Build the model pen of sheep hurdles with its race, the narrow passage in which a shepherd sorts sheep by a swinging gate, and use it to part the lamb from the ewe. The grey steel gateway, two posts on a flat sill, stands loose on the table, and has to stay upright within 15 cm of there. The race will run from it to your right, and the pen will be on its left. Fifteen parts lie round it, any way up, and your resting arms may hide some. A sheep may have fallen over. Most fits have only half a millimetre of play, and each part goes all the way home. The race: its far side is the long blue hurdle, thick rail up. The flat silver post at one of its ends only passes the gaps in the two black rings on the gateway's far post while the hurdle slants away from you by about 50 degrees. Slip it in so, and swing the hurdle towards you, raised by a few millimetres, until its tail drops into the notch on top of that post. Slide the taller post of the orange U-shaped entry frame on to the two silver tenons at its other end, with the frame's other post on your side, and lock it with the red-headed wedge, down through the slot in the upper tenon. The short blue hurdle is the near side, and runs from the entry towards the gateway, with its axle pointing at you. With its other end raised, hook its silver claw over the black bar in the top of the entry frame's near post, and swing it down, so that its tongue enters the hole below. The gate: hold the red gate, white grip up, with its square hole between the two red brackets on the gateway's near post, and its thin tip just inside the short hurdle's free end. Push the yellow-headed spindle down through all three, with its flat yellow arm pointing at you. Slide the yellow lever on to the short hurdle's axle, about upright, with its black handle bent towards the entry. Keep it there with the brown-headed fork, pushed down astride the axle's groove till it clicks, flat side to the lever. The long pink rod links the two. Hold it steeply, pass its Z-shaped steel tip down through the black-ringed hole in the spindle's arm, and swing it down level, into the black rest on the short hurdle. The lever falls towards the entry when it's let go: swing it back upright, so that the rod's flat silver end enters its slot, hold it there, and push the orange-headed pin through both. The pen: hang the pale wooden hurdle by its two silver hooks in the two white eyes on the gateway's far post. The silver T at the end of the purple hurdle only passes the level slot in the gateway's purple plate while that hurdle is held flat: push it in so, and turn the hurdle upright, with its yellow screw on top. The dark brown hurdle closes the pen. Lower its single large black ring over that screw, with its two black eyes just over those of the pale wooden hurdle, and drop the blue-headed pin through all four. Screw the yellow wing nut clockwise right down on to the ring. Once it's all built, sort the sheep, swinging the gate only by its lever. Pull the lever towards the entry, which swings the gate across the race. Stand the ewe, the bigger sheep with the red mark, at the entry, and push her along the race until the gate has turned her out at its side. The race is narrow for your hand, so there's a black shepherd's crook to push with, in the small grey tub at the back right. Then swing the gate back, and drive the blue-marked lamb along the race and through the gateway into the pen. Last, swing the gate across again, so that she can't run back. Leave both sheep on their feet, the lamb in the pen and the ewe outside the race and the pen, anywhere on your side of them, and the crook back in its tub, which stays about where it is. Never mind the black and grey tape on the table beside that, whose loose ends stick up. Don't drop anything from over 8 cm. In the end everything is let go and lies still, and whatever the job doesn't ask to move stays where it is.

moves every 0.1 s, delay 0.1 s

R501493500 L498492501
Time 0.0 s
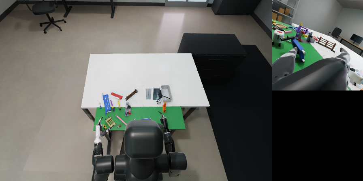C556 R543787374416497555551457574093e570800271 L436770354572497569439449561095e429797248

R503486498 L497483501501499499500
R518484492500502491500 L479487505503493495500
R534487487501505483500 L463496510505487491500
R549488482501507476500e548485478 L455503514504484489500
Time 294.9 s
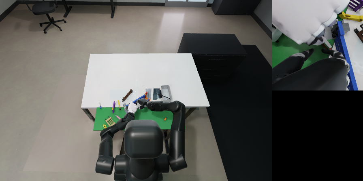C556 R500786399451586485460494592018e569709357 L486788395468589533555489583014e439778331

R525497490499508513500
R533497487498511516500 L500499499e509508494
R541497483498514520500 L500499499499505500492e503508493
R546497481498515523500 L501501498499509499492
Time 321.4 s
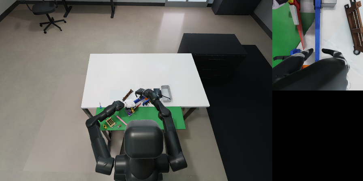C556 R502788425486598489442501581020e551734357 L487789396505600500585496552014e416747342

hold
hold
hold
R501502501
R500505500
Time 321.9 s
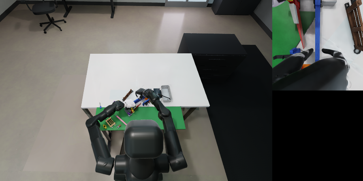C556 R503789426486598490442500582020e550734357 L487789396505600500585496552014e416747342

R499506499
R499508498
R499509499
R499509499
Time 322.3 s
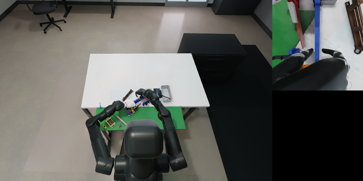C556 R503790426486599490442500582020e550735357 L487789396505600500585496552014e416747342

R499509498
R498509498
R499508498
R499508498
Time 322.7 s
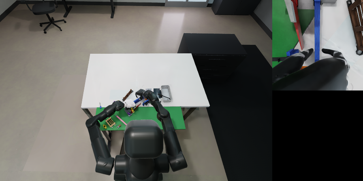C556 R503793426486599490442500582020e548736357 L487789396505600500585496552014e416747342

R499508499
R499508499
R499505498500500500478
R499503498500500500478
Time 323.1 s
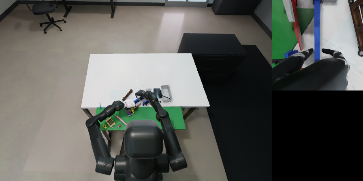C556 R503795426486599490442500582020e547738356 L487789396505600500585496552014e416747342

R499501499500500501494
R500501500500500500494
R499501500500500500494
hold
hold
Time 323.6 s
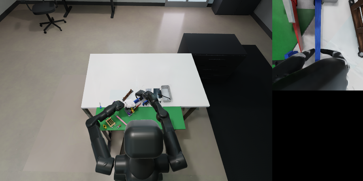C556 R502796425486599490442500581012e547738356 L487789396505600500585496552014e416747342

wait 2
R501500498499502500494 L500499500
R503500497499503501494 L499499500500499500492
R504500495499504501494
R505500494499505501494 L500499500500501500492
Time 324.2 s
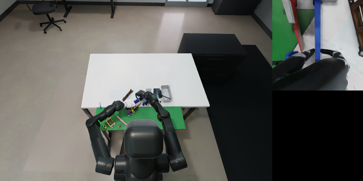C556 R503796425486599491444500583012e550738356 L487789396505600500585496552014e416747342

R505500493499505501494 L500500499500502500492
R505501493499506501494 L500500498500503500492
R506501492499506500494 L500500498500504500492
R507501492499506500494 L500500497500505500492
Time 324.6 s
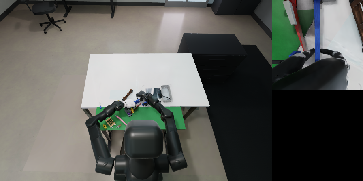C556 R504796423485599492450499587012e557740356 L487789396504600500586496550014e416747342

R508501491499506500494 L500500497500505500492e498491502
R508501491499506500494 L500500497500505500492e498489502
R508501491499506500494 L499500497500505500492
R508501491499506500494 L499500498500505500492
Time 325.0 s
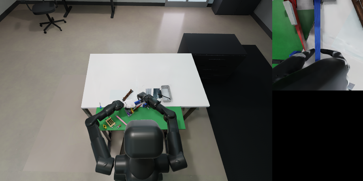C556 R506796421485599494457499590012e562740356 L487789395504600500589496545014e415745343

R507501490499506500494 L499500497499505500492
R505501489499506500494 L500500497499505500492
R503503489498508502494 L500500498500505500492
R501505487497509505494 L499500498500504500492e499487503
